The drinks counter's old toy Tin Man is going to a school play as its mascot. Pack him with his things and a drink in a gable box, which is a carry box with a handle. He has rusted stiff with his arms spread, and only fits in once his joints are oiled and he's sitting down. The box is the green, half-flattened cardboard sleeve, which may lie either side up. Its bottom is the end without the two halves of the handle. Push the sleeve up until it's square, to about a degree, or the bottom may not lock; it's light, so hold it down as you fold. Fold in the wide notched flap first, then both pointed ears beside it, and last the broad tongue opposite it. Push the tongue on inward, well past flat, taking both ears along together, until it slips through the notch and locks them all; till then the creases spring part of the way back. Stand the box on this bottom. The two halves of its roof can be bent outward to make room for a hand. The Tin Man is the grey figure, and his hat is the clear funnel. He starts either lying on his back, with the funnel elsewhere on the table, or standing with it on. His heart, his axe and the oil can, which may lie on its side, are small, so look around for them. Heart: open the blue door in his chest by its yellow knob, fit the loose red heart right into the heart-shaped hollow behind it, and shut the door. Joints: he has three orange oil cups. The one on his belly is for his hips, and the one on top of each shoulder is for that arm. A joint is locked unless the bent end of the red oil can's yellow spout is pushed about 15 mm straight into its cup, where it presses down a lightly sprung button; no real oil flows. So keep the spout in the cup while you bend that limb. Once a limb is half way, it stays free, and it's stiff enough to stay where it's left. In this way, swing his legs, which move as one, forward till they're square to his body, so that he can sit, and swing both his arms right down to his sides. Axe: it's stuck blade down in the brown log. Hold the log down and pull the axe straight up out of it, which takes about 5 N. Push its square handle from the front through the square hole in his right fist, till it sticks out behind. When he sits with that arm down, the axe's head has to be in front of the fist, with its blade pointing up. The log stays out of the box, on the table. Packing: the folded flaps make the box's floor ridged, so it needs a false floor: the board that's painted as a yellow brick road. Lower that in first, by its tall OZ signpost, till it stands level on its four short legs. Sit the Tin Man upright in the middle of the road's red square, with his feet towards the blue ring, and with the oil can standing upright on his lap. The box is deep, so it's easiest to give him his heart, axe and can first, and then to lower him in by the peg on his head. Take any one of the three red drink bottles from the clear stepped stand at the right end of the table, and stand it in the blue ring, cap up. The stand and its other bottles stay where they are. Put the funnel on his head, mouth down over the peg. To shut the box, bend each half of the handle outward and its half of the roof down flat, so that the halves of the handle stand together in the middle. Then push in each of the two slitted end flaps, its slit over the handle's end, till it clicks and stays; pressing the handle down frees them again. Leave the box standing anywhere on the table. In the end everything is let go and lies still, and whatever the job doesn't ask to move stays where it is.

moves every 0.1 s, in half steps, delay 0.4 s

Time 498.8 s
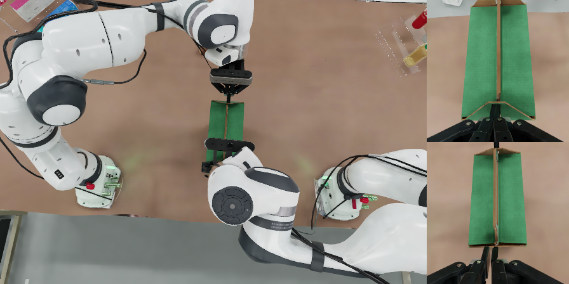C575 R507695283501592538600502494005e625622236 L513706342497591458400500507000e410623317

R502514496
R500514496
R498514495
R495514496506500501500
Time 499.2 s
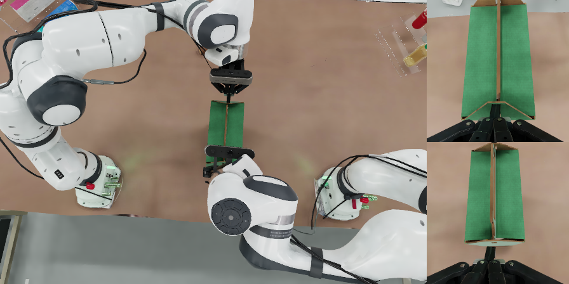C575 R508698281503592540600500493000e625623234 L513706342497591458400500507000e410623317

R495508496
R496502498
R496498500
R496496500
